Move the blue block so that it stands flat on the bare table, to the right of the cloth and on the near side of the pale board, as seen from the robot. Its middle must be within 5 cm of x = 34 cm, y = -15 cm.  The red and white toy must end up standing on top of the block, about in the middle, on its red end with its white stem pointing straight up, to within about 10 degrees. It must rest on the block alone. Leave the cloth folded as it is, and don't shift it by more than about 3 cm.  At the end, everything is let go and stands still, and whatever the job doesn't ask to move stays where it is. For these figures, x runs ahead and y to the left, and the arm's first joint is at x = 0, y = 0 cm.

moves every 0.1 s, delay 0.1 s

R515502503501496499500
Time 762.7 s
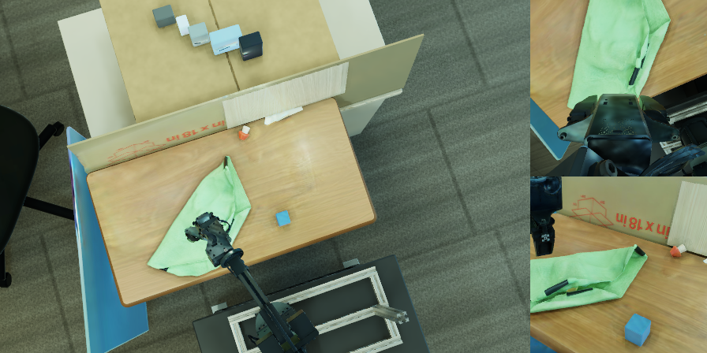C581 R475844268487599490403489520052

R529503506502491498500
R523502505501495498500
R523501507503495498500
R530504509504490498500
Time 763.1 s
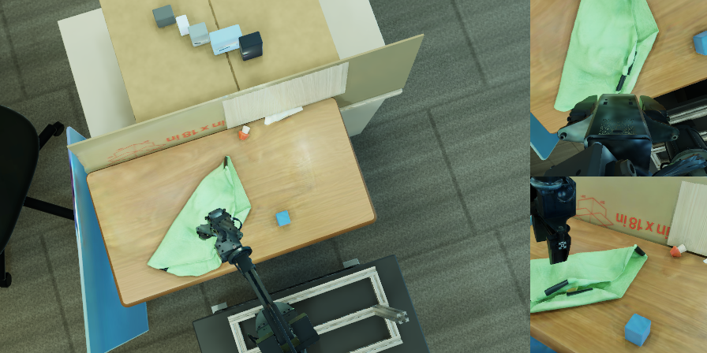C581 R482845270489599490401490511052

R533504510504492498500
R532506510504492498500
R534507511504491498500
R533507510503492498500
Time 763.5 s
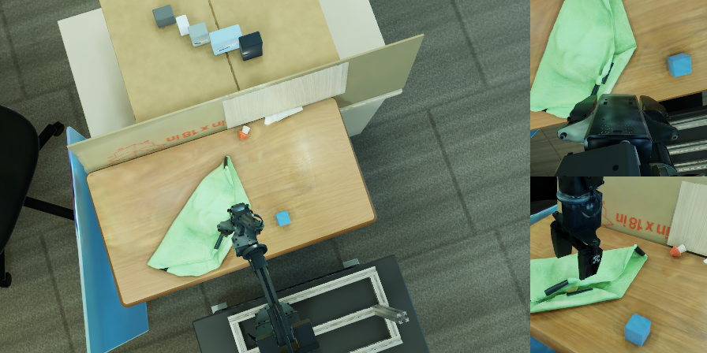C581 R494847273493599491400493496052

R532509510503492498500
R532510509503492498500
R529510508502493498500
R519507505502495498500
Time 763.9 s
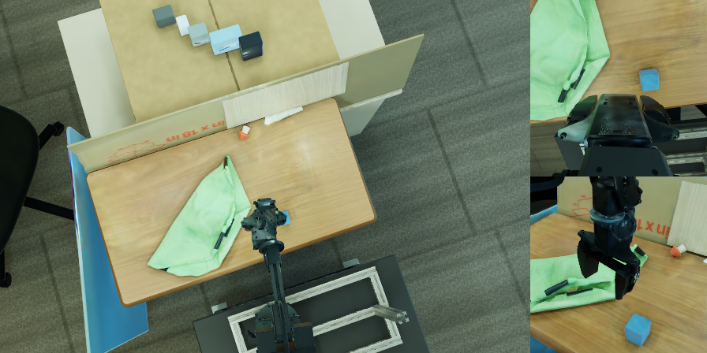C581 R507850277496600495402495483052

R514509504502496498500
R513511504502495498500
R512511502501496499500
R510509501501496499500
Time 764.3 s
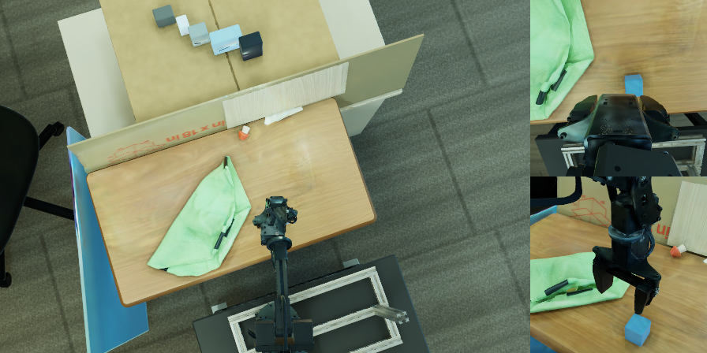C581 R513854279498600496403497477052

R508507502501496499500
R507506502501497499500
R506506501501497499500
R507506501501497499500
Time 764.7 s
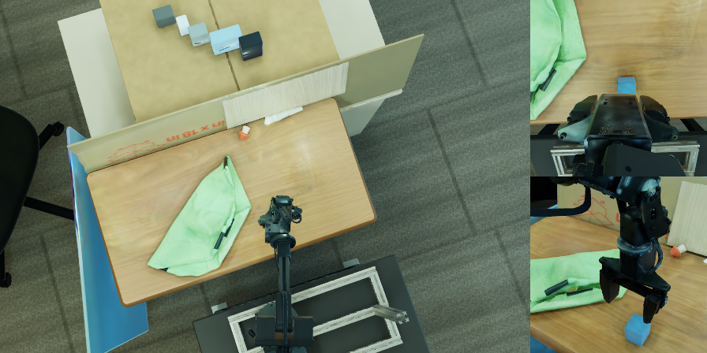C581 R515856279498600497404497473052

R507506502501497499500
R505504501
R503502500
R502501500
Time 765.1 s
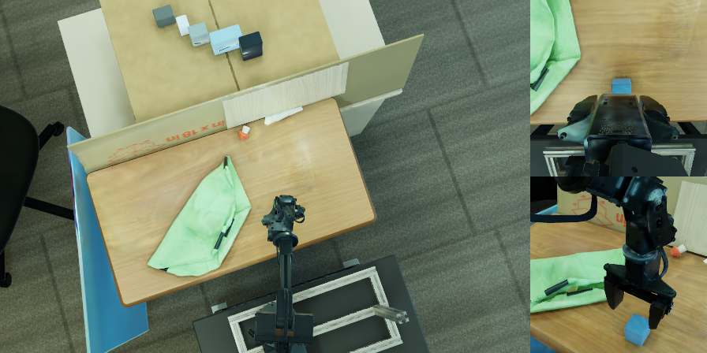C581 R517858280499600497404498471052

R502501500
hold
hold
hold
hold
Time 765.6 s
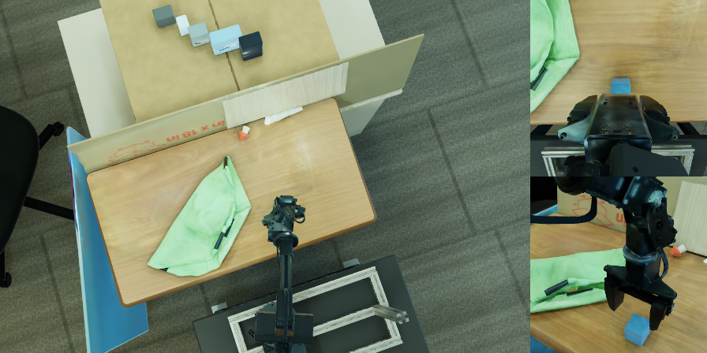C581 R517858280499600498405498470052

hold
R500508500
R501514501
R501512499500500500500
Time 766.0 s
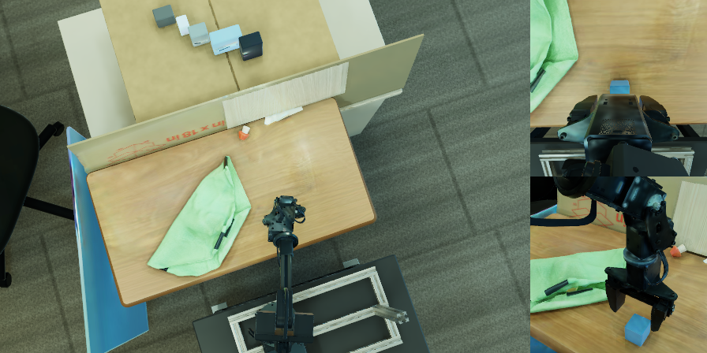C581 R517860280499600499405499470052

R500510499
R500509500
R500510500
R500509500
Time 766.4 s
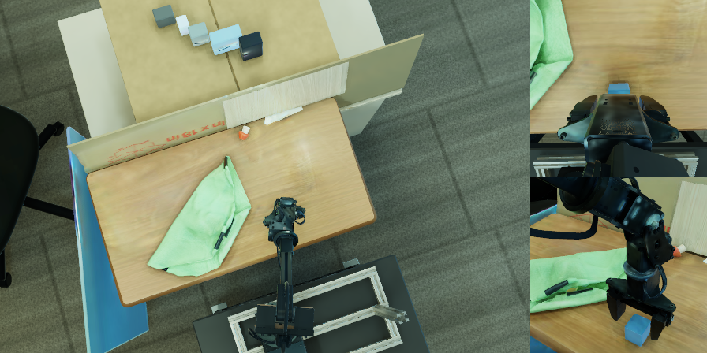C581 R518864280500600500405499470052

R500508499
R500508499
R500508500
R499505500
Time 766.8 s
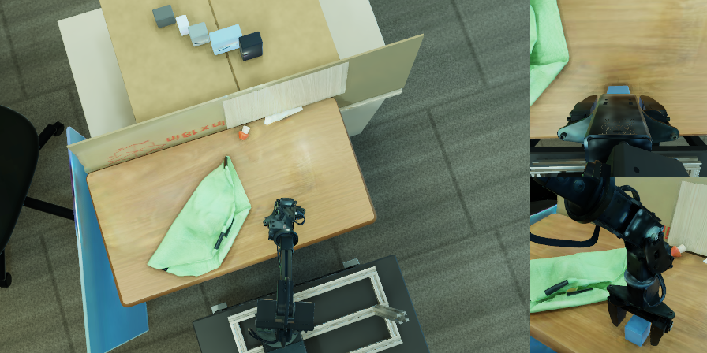C581 R518867280500600500405499470052

R499502499500500500468
R500500500500501500468
R500500500500500500481
R500500500500500500492
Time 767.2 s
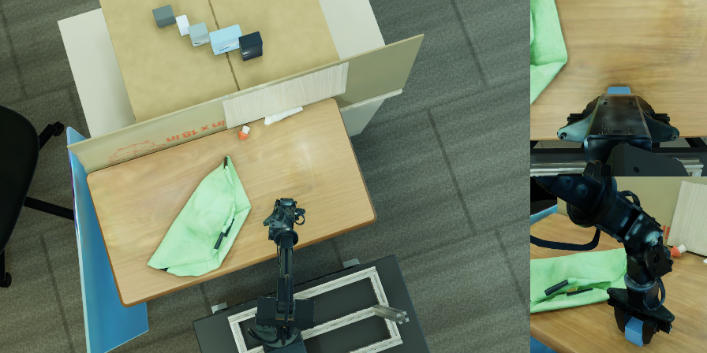C581 R518868280500600499405499470028

R500500500500500500492
R499500500500500500492
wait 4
R502490508
R504480517
R505481529
R507487536
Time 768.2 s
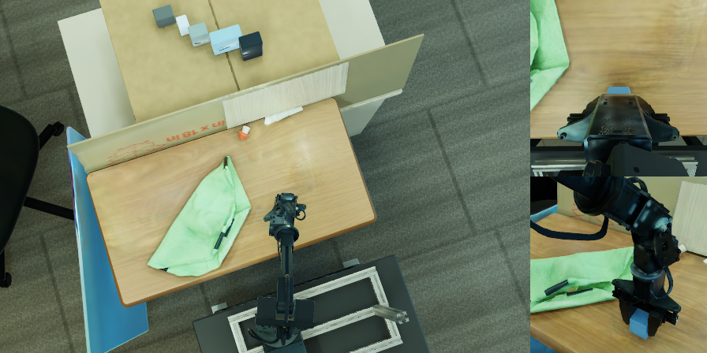C581 R518864284499600499405499470028

R507493530
R506498530
R507500534
R507501531
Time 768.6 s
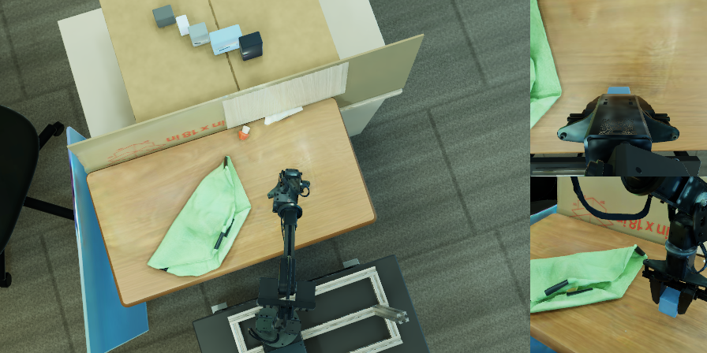C581 R521862297499600500405499470028

R506504525
R505506521
R504507517
R503506514
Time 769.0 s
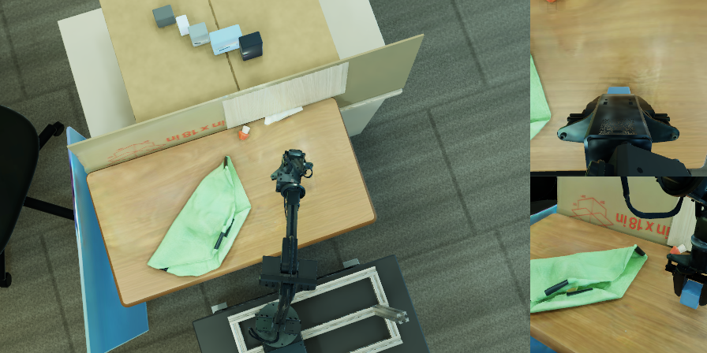C581 R523864307499600500405499470028

R504504511
R503503509
R502501506
R502502505
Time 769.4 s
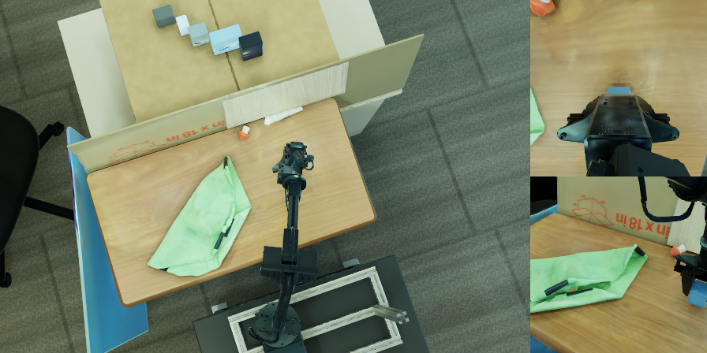C581 R523866311499600499405499470028

R502504504
R502505504
R502505505501500499490
R502503504
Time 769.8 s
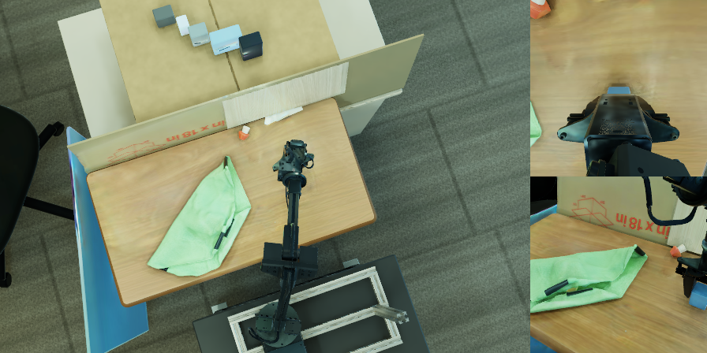C581 R524868312499600498405499470028

R501500503501500500516
R501499503501500500516
R501499502501500500511
R501499503
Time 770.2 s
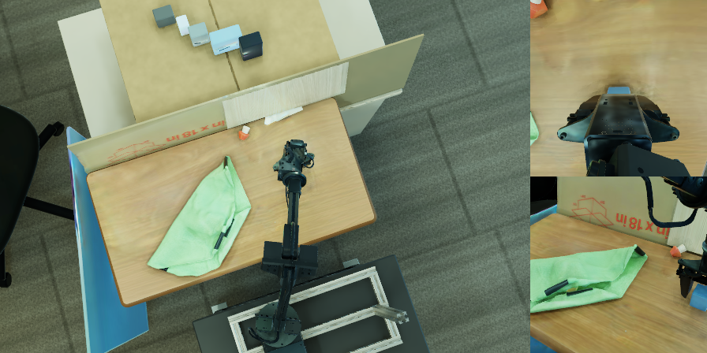C581 R524868313500600498405499470042

R501499503
hold
hold
hold
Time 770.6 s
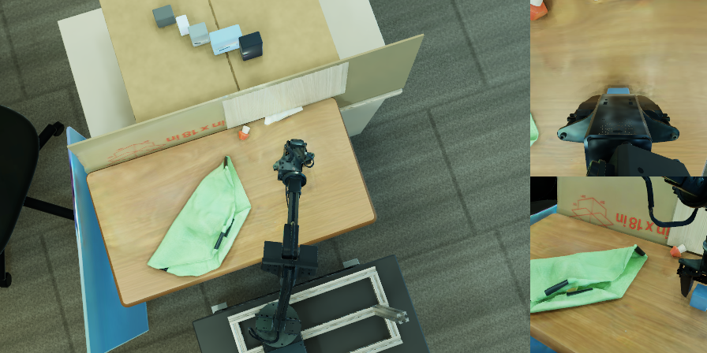C581 R524868313500600499405500470043

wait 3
R499484499
R498469498
R486473504500504502500
R474481513502509503500
R468491516502511503493
